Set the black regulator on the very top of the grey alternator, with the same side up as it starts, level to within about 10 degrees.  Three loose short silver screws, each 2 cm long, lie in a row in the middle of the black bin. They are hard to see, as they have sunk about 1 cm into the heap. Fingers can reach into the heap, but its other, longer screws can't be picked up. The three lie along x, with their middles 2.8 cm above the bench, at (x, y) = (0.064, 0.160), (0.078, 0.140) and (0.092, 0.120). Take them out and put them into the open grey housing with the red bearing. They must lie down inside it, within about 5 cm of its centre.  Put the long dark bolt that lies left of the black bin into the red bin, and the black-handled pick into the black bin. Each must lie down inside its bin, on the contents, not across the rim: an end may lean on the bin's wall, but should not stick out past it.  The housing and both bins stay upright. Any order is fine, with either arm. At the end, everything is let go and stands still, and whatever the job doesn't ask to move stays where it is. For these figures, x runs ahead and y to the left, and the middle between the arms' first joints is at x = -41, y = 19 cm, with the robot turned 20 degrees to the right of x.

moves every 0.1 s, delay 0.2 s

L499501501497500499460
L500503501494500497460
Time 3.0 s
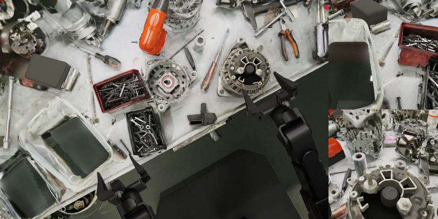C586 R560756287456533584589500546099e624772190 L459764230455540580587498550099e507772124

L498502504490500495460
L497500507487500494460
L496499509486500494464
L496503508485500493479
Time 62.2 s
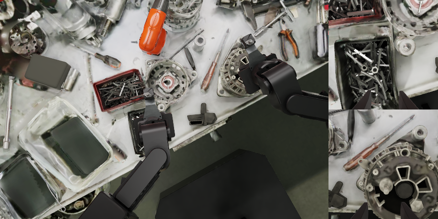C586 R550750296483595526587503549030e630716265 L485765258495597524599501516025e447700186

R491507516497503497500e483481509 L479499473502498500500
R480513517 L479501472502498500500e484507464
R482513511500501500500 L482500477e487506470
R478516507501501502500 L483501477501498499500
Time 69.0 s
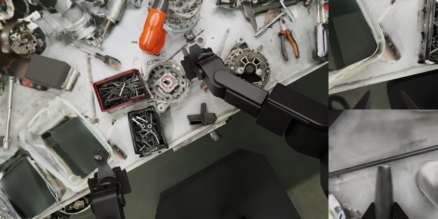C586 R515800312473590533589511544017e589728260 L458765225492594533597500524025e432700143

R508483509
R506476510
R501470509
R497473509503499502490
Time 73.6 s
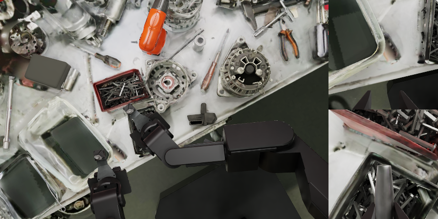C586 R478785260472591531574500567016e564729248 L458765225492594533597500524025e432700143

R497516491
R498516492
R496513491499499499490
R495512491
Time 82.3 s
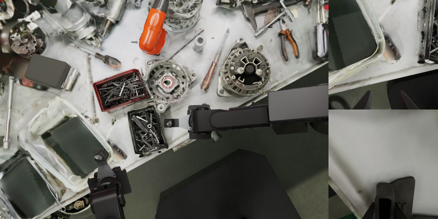C586 R521800259500600500497500600015e587710268 L458765225492594533597500524025e432700143

R500491500
R500482500500498500490
R500463500500495501490
R498446503501493502490
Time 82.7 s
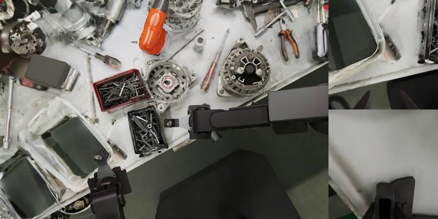C586 R522799259502600500496500600015e588708268 L458765225492594533597500524025e432700143

R506437513501492503490
R514439518500491502490
R525447522500491502490
R528452526501491502490
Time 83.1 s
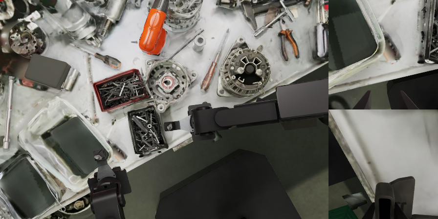C586 R523780260502600499484501599015e593698271 L458765225492594533597500524025e432700143

R530457526501492501490
R528460526501492502490
R527462524501491502490
R528464524501492501490
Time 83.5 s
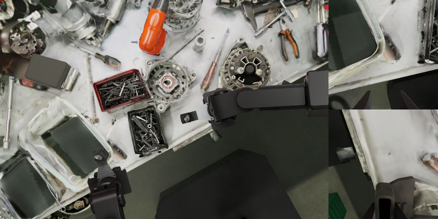C586 R534766269501600499470501595015e605686274 L458765225492594533597500524025e432700143

R527468524501492501490e527469498
R526472525501492502490e524471497
R529479528502495501490
R530486530502499500490
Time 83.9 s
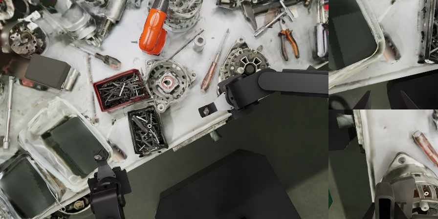C586 R543755275501600499455501589015e614678274 L458765225492594533597500524025e432700143

R529496527501499500490
R525501525501497501490
R522506521501498501490
R519510517501499500490
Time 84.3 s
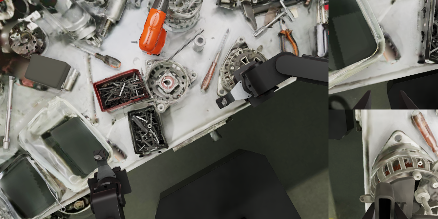C586 R553754284500600500447500585015e620675273 L458765225492594533597500524025e432700143

R513509510
R509510506
R507509505500500501490
R506509504
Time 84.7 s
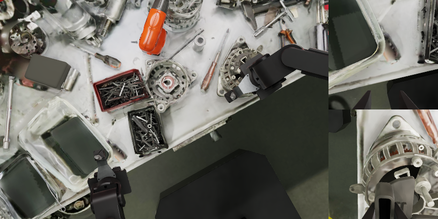C586 R556757287501600500446500584015e622676273 L458765225492594533597500524025e432700143

R505508504
R504505504
R503505503500500500490
R503504502
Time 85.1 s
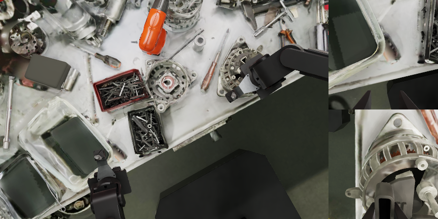C586 R557761287501600500445500583015e622678273 L458765225492594533597500524025e432700143

R501504503
R501505502
R500503502
hold
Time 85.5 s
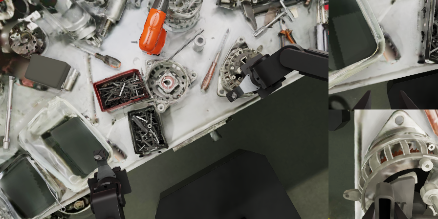C586 R558764288501600500445501583015e622680273 L458765225492594533597500524025e432700143

R498498501
R498497501
R498497501
R499498501
hold
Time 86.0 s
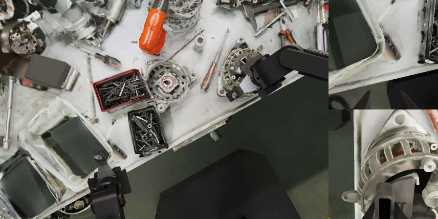C586 R558764288501600500445501583015e622680274 L458765225492594533597500524025e432700143

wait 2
R500499500500499500516
R500498500500500500516
R500489500500500500513
R500480500
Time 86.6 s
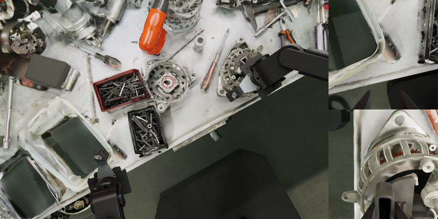C586 R558764288501600499444501583028e622679273 L458765225492594533597500524025e432700143

R505464497
R510456491
R514464490
R514477492
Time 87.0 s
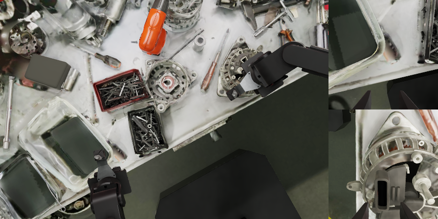C586 R558752287500600500444500583029e624675273 L458765225492594533597500524025e432700143

R510491492
R507497495
R506500498
R506500498
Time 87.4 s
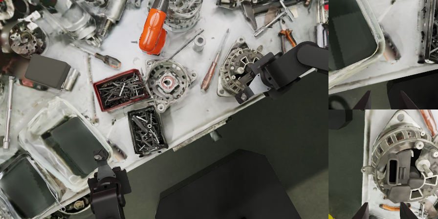C586 R560747285500600500444500583029e628670272 L458765225492594533597500524025e432700143

R506500498
R506500498
R504499499
R501499499
hold
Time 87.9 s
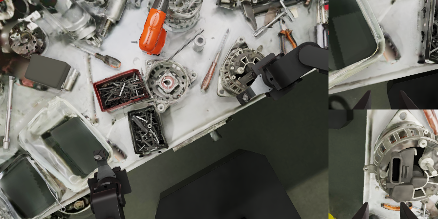C586 R561747285500600500444500583029e629670271 L458765225492594533597500524025e432700143

hold
hold
hold
hold
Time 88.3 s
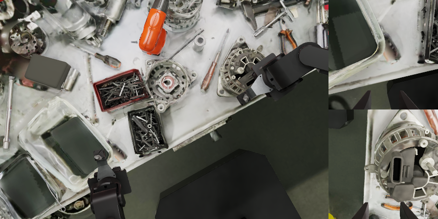C586 R561747285500600500444500583029e629670271 L458765225492594533597500524025e432700143

hold
hold
hold
hold
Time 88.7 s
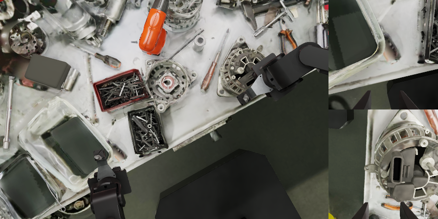C586 R561747285500600500444500583029e629670271 L458765225492594533597500524025e432700143

hold
hold
hold
hold
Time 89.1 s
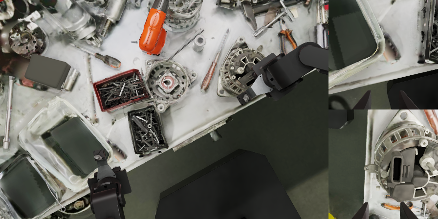C586 R561747285500600500444500583029e629670271 L458765225492594533597500524025e432700143

done
